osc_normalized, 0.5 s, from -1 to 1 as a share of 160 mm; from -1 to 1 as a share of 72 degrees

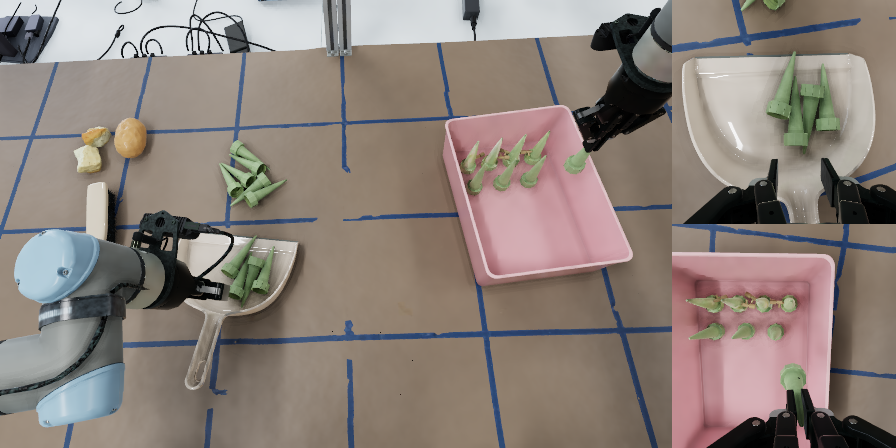R 580 -412 196, 0 0 -100, 11 -99 0, 10. L 383 225 94, 17 -22 -96, -22 -96 18, 42. Camera 177 -14 797, 42 3 -91, -2 -100 -5

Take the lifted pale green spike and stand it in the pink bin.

[0.004, -0.004, -0.372, 0.000, 0.000, 0.000, 1.00, 0.051, -0.067, -0.264, 0.008, 0.000, 0.006, 0.05]
